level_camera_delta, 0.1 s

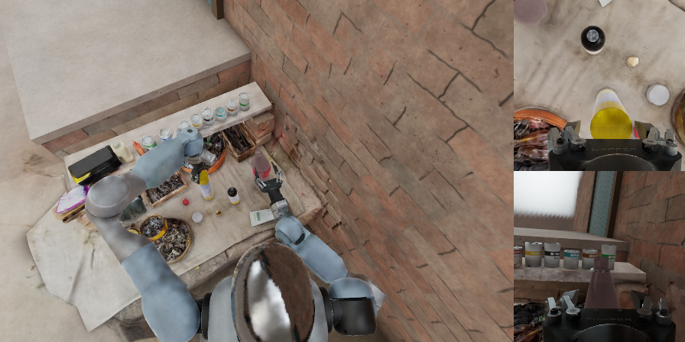R 33 1024 528, -30 8 95, 95 -7 31, 71. L -238 1135 526, -1 100 -1, -45 -1 -89, 74. Camera 1350, 0 90 44, 100 -1 0

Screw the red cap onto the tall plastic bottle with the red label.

R500500500500500500499 L496470501500500500501
